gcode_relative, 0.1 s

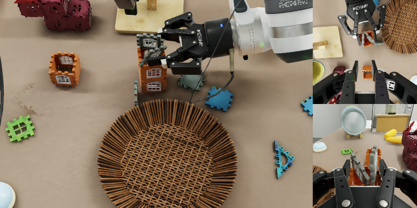R 555 35 119, -13 98 -17, 99 13 0, 54. L 565 68 246, 1 -4 -100, -100 8 -1, 30. Camera -7 2 867, 50 2 -86, 4 -100 0

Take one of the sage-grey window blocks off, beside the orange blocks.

T1 G91 G1 X0.0 Y0.0 Z0.0 A0.0 B0.0 C0.0 S54.2
T2 G91 G1 X0.2 Y-1.0 Z0.2 A-0.2 B-0.2 C-0.1 S30.1
